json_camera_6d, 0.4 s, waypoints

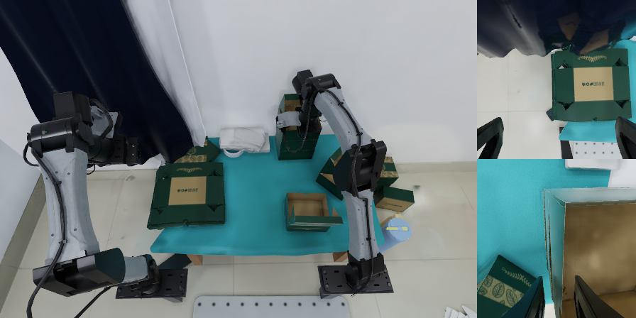R 227 -90 937, 4 44 90, -5 -90 44, 29. L -320 -12 715, 3 11 99, 100 -3 -2, 98. Camera 903, -2 -55 -84
{"right": {"position": [0.227, -0.090, 0.937], "rotation": [-0.998, 0.062, 0.010, -0.051, -0.897, 0.440], "gripper": 0.029}, "left": {"position": [-0.320, -0.012, 0.715], "rotation": [-0.031, -0.993, 0.112, 0.999, -0.034, -0.023], "gripper": 0.098}}

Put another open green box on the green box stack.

{"right": {"position": [0.227, -0.135, 0.837], "rotation": [-0.999, 0.044, -0.017, -0.046, -0.975, 0.216], "gripper": 0.029}, "left": {"position": [-0.320, -0.013, 0.714], "rotation": [-0.030, -0.993, 0.111, 0.999, -0.032, -0.023], "gripper": 0.098}}
